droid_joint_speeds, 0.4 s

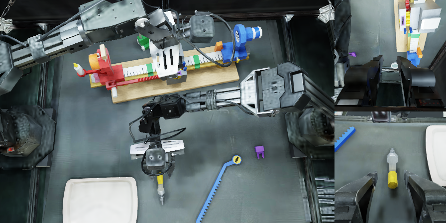R joints -5 43 -16 53 78 -116, -136 33 56, -79 -6 -61, -6 100 -2, 41. L joints 17 15 -23 -4 76 12, 130 -20 266, 2 -36 -93, 100 6 0, 20. Camera -171 13 885, 27 -1 -96, -3 -100 0

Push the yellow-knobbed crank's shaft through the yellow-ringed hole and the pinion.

[0.00, 0.00, 0.00, 0.00, 0.00, 0.00, 0.38, 0.00, 0.00, 0.00, 0.01, -0.01, 0.00, 0.69]
